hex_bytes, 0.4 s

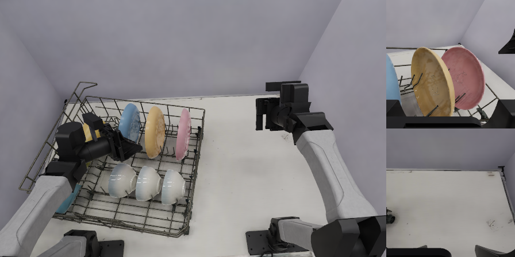R 255 622 454, -4 68 73, 100 -1 6, 72. L -192 646 377, 74 30 60, 67 -42 -62, 43. Camera 844, 0 82 57, 100 0 0

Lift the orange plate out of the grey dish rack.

80080080080080080005880780480280080B8036A2
